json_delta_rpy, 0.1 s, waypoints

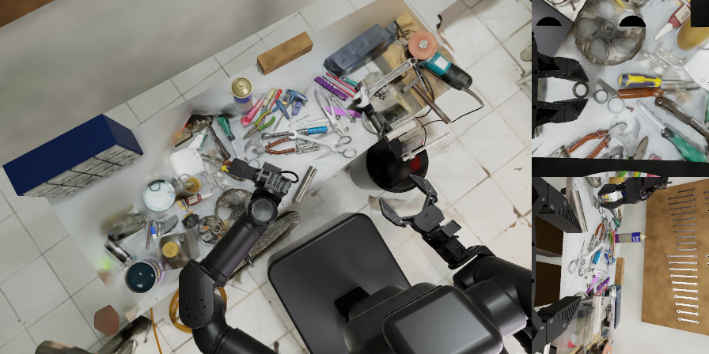R 268 -241 155, 95 13 -28, 15 -99 3, 108. L 469 85 55, 3 0 -100, 59 -81 2, 33. Camera 397 134 1110, 8 -5 -100, -49 -87 0

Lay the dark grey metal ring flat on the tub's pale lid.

{"left": {"position": {"x": -0.5, "y": 42.5, "z": 31.1}, "rotation": {"roll": -1.7, "pitch": -2.5, "yaw": 7.0}, "grip": 0.26}}
